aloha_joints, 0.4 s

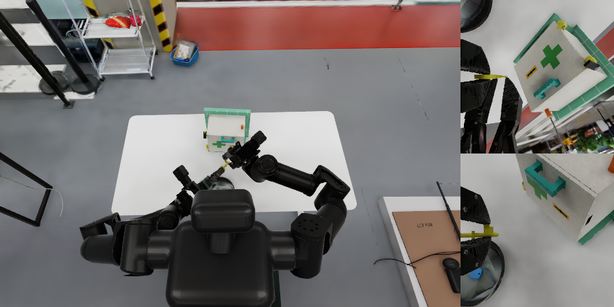R joints -52 -36 65 -122 -143 -27 -80, 437 -3 173, 28 31 -91, -63 -65 -42, 18. L joints -15 54 -62 -141 92 -23 47, 391 24 186, 76 -45 -46, 11 -61 78, 6. Camera -122 -30 1256, 49 1 -87, 1 -100 -1
[-0.256, 0.936, -1.081, -2.455, 1.602, -0.409, 0.823, 0.06, -0.913, -0.637, 1.134, -2.127, -2.499, -0.477, -1.399, 0.19]

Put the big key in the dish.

[-0.255, 0.931, -1.080, -2.453, 1.598, -0.406, 0.828, 0.00, -0.932, -0.644, 1.155, -2.130, -2.517, -0.490, -1.385, 0.30]
